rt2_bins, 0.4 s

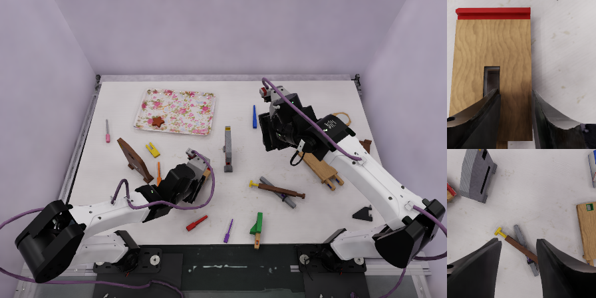R 284 -120 251, 65 24 -72, 35 -94 1, 38. L 228 119 51, 68 -35 -65, -52 -85 -8, 34. Camera -189 24 952, 53 -1 -85, 0 -100 0

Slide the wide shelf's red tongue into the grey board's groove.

0 128 128 128 128 128 128 142 123 126 127 133 139 92 255
